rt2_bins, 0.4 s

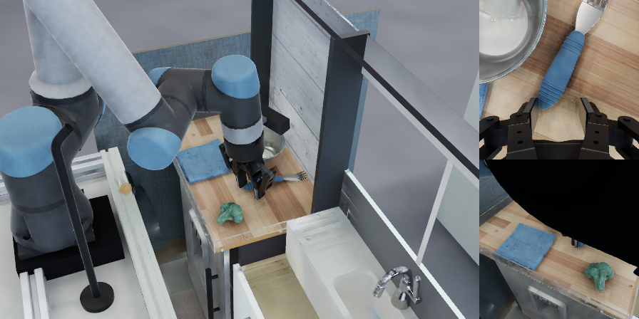R 388 -48 23, 13 6 -99, 40 -92 0, 41. Camera 80 -820 811, 26 71 -65, 94 -35 0

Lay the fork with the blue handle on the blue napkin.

0 129 125 128 128 128 128 132
